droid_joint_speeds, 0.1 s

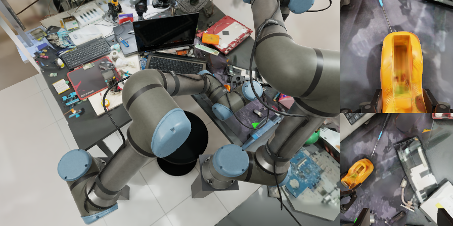R joints -101 -107 -81 -92 94 -58, 530 -502 246, -14 11 -98, 70 -69 -18, 87. L joints -148 -132 -85 -40 110 -56, 365 -374 31, 42 0 -91, 1 -100 0, 56. Camera -187 -42 972, 46 -3 -89, -3 -100 1

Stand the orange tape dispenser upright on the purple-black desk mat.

[0.00, 0.00, 0.00, 0.00, 0.00, 0.00, 0.00, 0.00, -0.01, 0.00, 0.01, 0.00, 0.00, 0.54]
